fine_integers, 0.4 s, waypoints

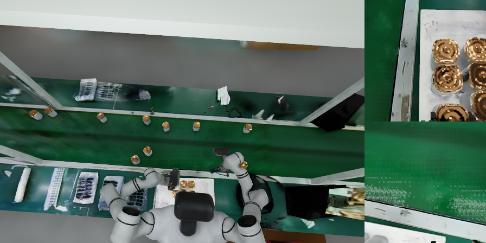R 295 -193 128, -3 10 -99, 22 -97 -10, 58. L 202 85 87, 1 -33 -94, -100 -4 1, 49. Camera 67 44 1385, 41 1 -91, 7 -100 2
29522,-19297,12826,-30220,-3320,215,5756,20219,8458,8709,20797,-19925,3482,4883

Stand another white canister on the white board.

29523,-19297,12831,-30216,-3317,216,5710,20299,6537,7787,20744,-19959,3519,3680
